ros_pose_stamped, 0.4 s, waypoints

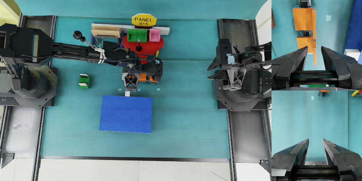R 13 -270 223, 1 47 -88, 100 -2 0, 25. L 32 21 80, -1 -1 -100, -100 2 1, 24. Camera -205 1 869, 22 0 -97, 2 -100 0
right_pose: {position: {x: 0.0128, y: -0.2698, z: 0.2234}, orientation: {x: -0.691, y: -0.681, z: -0.174, w: 0.170}}
right_gripper: {position: 0.0248}
left_pose: {position: {x: 0.0321, y: 0.0210, z: 0.0804}, orientation: {x: 0.700, y: -0.715, z: -0.002, w: 0.008}}
left_gripper: {position: 0.0243}

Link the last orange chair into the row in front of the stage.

right_pose: {position: {x: 0.0125, y: -0.2702, z: 0.2238}, orientation: {x: -0.691, y: -0.681, z: -0.172, w: 0.171}}
right_gripper: {position: 0.0252}
left_pose: {position: {x: 0.0316, y: 0.0213, z: 0.0922}, orientation: {x: 0.699, y: -0.715, z: -0.008, w: 0.003}}
left_gripper: {position: 0.0247}
